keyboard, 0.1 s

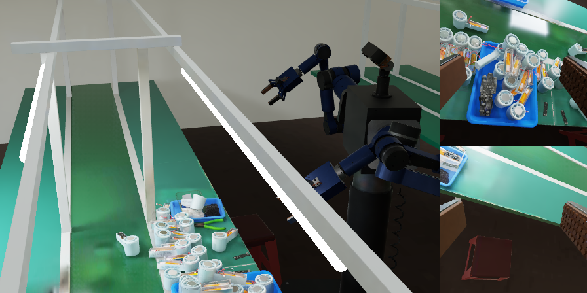R 206 696 2359, -77 64 -3, -33 -35 88, 75. L 178 718 1337, -78 62 1, -25 -33 91, 75. Base. Camera 1104, 0 37 93, 100 0 0

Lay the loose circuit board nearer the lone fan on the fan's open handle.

B 5 2 -0.3
